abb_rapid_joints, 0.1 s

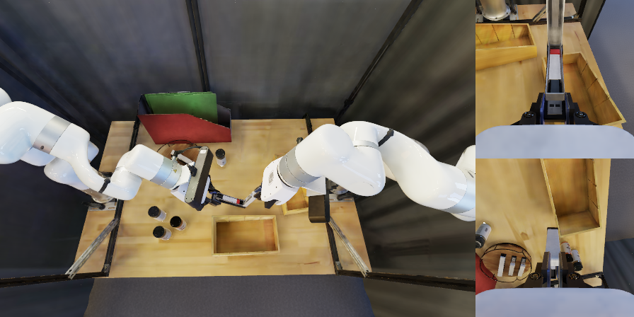R joints 122 51 -130 64 43 81 179, -154 -130 396, -1 35 -94, -98 20 9, 9. L joints -29 -11 13 38 -11 2 7, -132 6 275, -21 -67 -71, -97 21 9, 23. Camera -328 -60 1002, 43 -1 -90, -4 -100 0
T_ROB_R: MoveAbsJ [121.9,51.4,-130.1,64.1,43.2,81.2,179.2], vmax, fine, tool0;
T_ROB_R: g_MoveTo 8.9;
T_ROB_L: MoveAbsJ [-28.6,-11.1,12.7,37.8,-11.0,2.2,6.7], vmax, fine, tool0;
T_ROB_L: g_MoveTo 22.6;

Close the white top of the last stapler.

T_ROB_R: MoveAbsJ [127.3,57.6,-132.9,56.7,44.7,81.3,179.4], vmax, fine, tool0;
T_ROB_R: g_MoveTo 7.8;
T_ROB_L: g_MoveTo 0.0;
